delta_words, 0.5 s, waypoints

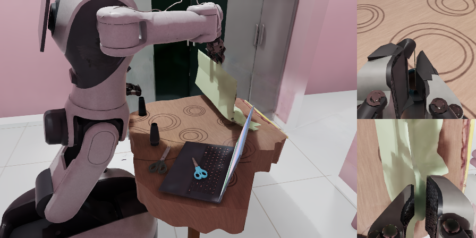R 200 447 1306, 25 93 26, 92 -32 25, 8. L -210 620 1315, 93 9 -35, -35 0 -94, 0. Camera 754, 0 51 86, 100 0 0

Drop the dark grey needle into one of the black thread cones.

R right 1 tipaway 0 close 8 L right 1 tipaway 0 open 40
